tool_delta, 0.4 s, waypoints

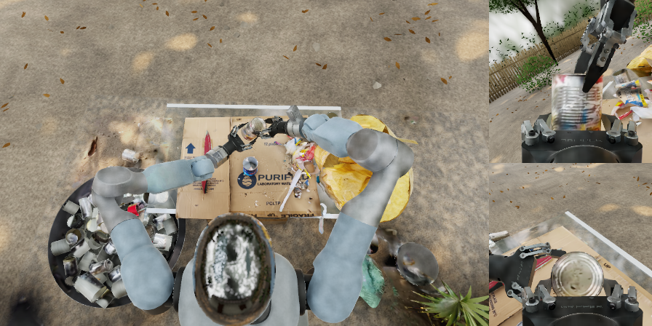R 36 1040 671, -67 61 41, 58 9 81, 74. L 11 1080 683, 68 17 71, 59 45 -67, 74. Camera 1692, -2 90 44, 100 2 0

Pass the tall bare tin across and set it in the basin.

R500500500501499500524 L500500500500500500491
